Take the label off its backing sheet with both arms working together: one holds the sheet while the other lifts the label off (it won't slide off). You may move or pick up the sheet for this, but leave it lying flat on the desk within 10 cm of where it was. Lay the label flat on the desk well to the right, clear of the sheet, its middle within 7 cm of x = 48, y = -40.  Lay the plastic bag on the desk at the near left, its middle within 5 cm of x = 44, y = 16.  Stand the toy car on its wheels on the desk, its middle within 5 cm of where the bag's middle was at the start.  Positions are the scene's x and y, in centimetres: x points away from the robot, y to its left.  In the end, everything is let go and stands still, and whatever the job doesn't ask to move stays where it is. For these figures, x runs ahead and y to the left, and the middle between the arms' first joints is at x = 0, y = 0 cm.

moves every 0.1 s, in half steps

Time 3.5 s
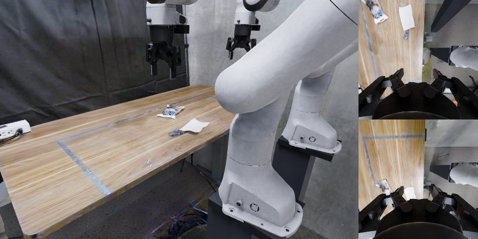C523 R573542523497600501571503429085e660460439 L486543433500600502571501430085e571460349

R487518496500514500460 L507522521509500490460
R473534492500530500460 L511544541518500480460
R474532495500520500460 L507542533515500484460
R476528495500516500460 L505538533512500489460
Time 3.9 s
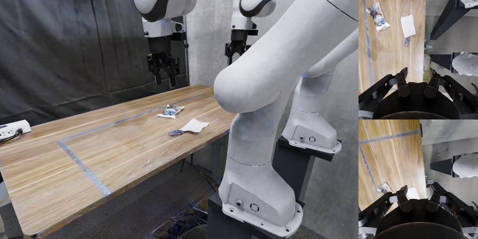C523 R569547521497600501561502421065e656459440 L487551438509599510572500430062e566458351

R474528495500520500460 L513536541513500489460
R465544492501522498460 L515556550517500484460
R474532495500514500460 L505542533511500491460
R478526498500514500461 L505532533511500491467
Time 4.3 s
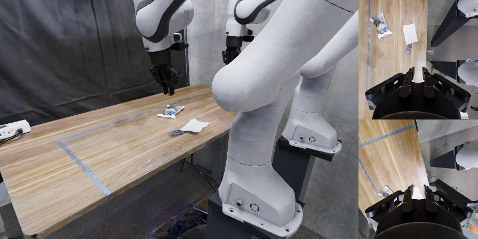C523 R564554520497600501548502413025e650456444 L490559446518596520572501430019e557455356

R473530494500520500470 L512536539512500487476
R460548488498522499479 L515558550515500484486
R473534494498514499488 L505542535511500491500
R478526498500514500500 L506532535511500491500
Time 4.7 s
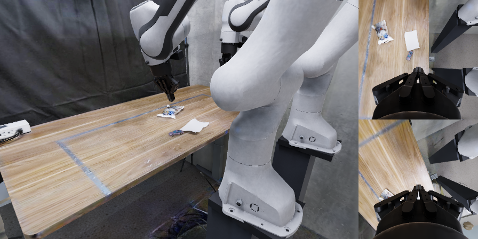C523 R558561518498600501536501407001e644454448 L492568454526592528572501430001e549453363

R473530494502520501500 L512536539514500487500
R460548488500524500500 L512560551515500484500
R474534495500516500500 L505542535509500490499
R475526499500514500499 L505532535511500491499
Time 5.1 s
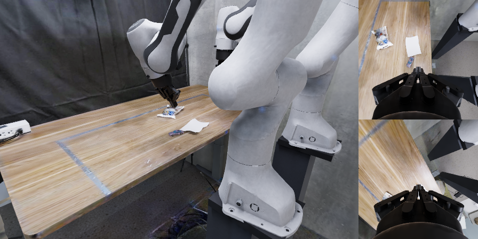C523 R552568517498600501525501403001e638453452 L495577461534588534572499430001e541452372

R470530496500520500499 L509534540516500488499
R460548488498522499499 L515558550517500484499
R474534495500514500499 L504544537509500492499
R478526498500514500499 L503530538511500491499
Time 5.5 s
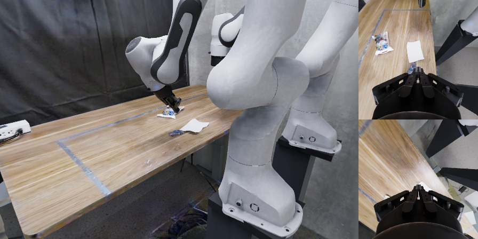C523 R547575515498600501512501401001e631452457 L497585469541581542572500430001e535453385

R473530494500520500499 L509534540514500487499
R459548490500522500499 L511560547515500484499
R471534498501514498499 L505544535509500492499
R478528498501514498499 L504530537511500491499
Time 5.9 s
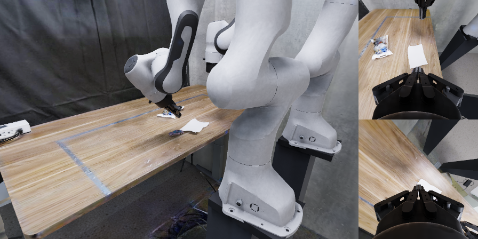C523 R541583514499600501496501400001e623452464 L499594477548573549572500430001e528458400

R473530494500520500499 L509532540514500487499
R462546489500522500499 L513560549517500484499
R472534496500514500499 L506546535509500490499
R475528499500514500499 L505532535511500491499
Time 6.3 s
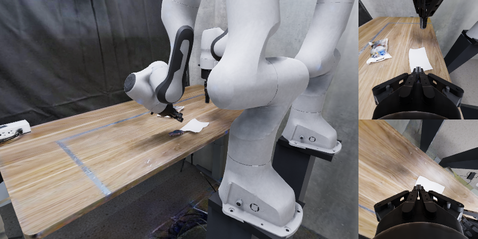C523 R535590512499600501483500401001e616454472 L502602485554564555571499430001e522465413

R472532496500520500499 L507532540514500487499
R462548489501522498499 L511560549517500484499
R473532494500514500499 L506548535509500490499
R470530496500516500499 L499510516
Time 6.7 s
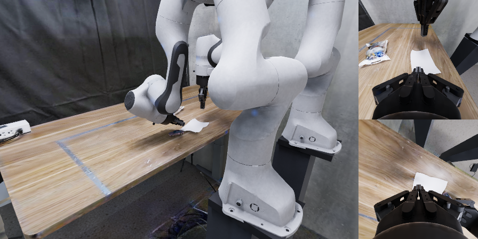C523 R529597511499600500469500405001e609457479 L504611492559554560571499430001e516473422

R469536493500522500499 L496488501
R461548491501520498499 L499496496
R477530500500512500499 L501504496
R483514501502510501499
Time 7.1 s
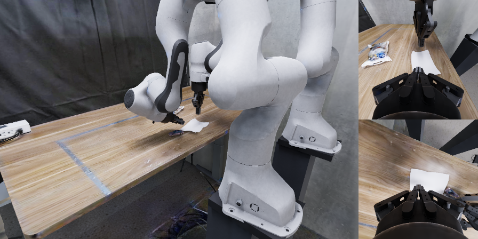C523 R524604509500600500459500409001e603460485 L503610492559554560572499430001e517472421

R485516496500510500499
R481524493500510500499
R484522499500510500499
R489514503502506501499
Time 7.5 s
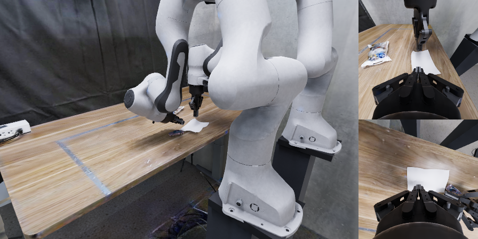C523 R521607508500600500451500413001e599463487 L503610492559554560572499430001e517472421

R488512497500504500499
R488512497500506500499
R489514501500506500499e478508491
R489512501500506500499e477508487
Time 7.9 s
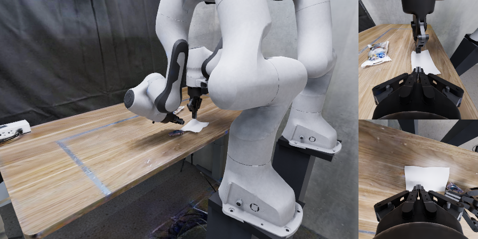C523 R519610508500600500448500415001e596464487 L503610492559554560572499430001e517472421

R491508495
R496504499
R501502504
hold
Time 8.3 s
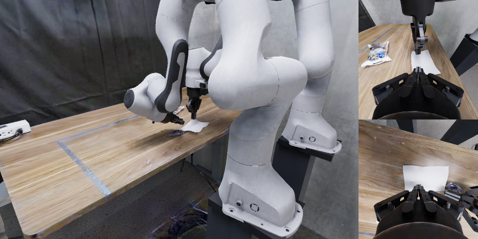C523 R518610508500600500447500415001e595464486 L503610492559554560572499430001e517472421

hold
hold
R503512488500502500499
R505522474
R511528470
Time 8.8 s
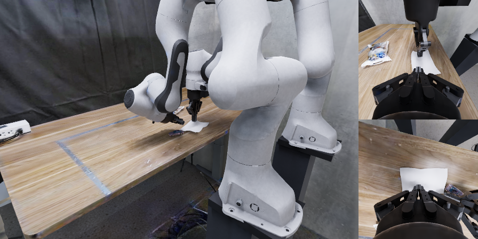C523 R519613504500600500446500416001e593465485 L503610492559554560572499430001e517472421

R515526477
R510518493e485504479
R505514497e482504476
R497510497
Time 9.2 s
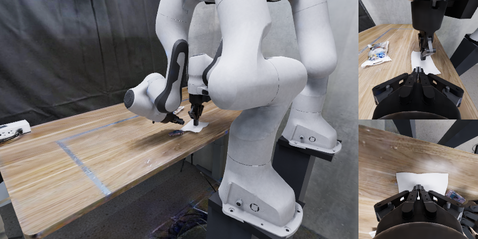C523 R521617502500600500446500416001e591466483 L503610492559554560572499430001e517472421

R500510500
R502510509
R501510502
R505510506e489504487 L504502507
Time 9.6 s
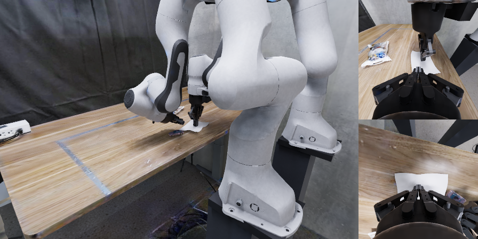C523 R521618502499600500446500416001e590466483 L503610492559554560572499430001e517472421

R508508509e490504485 L510502515
R515508519 L513502520
R525508528 L513502518
R534508535 L512502516
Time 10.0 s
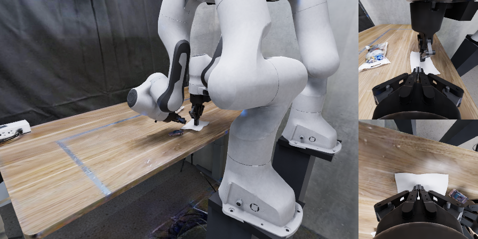C523 R522618505499600500446500416001e590466481 L506610495559554560571499430001e517473422

R533510528 L510502515
R526510518 L507500512
R523508515 L507500512
R523508515 L505500510
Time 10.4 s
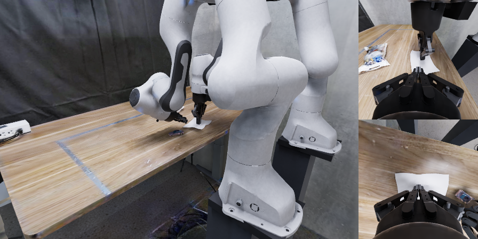C523 R525618509499600500446500416001e591466483 L508610497559554560571499430001e518473423

R525508515 L507502510
R521508512 L506502508
R517508507 L505502510
R515508506e495502494 L507500512
